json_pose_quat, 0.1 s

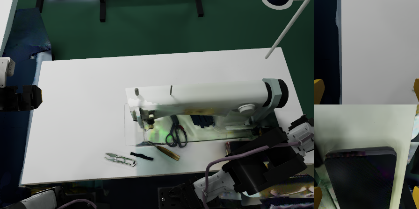R 134 -507 42, 5 7 -100, -100 5 -5, 93. L 276 259 309, 48 0 -88, -2 -100 0, 94. Camera -29 -103 885, 41 -3 -91, -7 -100 0
{"right": {"position": [0.134, -0.507, 0.042], "rotation": [0.042, -0.689, 0.723, 0.009], "gripper": 0.093}, "left": {"position": [0.276, 0.259, 0.309], "rotation": [0.000, -0.969, 0.009, -0.246], "gripper": 0.094}}

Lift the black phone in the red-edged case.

{"right": {"position": [0.135, -0.507, 0.040], "rotation": [0.042, -0.689, 0.724, 0.010], "gripper": 0.094}, "left": {"position": [0.276, 0.259, 0.310]}}
